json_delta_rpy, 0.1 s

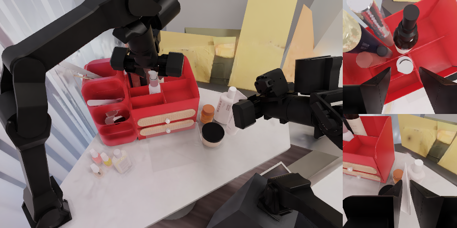R 230 -234 209, 74 34 -59, 41 -91 -1, 10. L 318 29 240, 36 -7 -93, -22 -98 -1, 47. Camera -101 -10 571, 63 -3 -78, -5 -100 0

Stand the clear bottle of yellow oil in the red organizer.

{"right": {"position": {"x": 4.2, "y": 7.1, "z": 24.1}, "grip": 0.01}, "left": {"position": {"x": -25.5, "y": 7.4, "z": -14.6}, "rotation": {"roll": 0.2, "pitch": 0.3, "yaw": 1.8}, "grip": 0.60}}
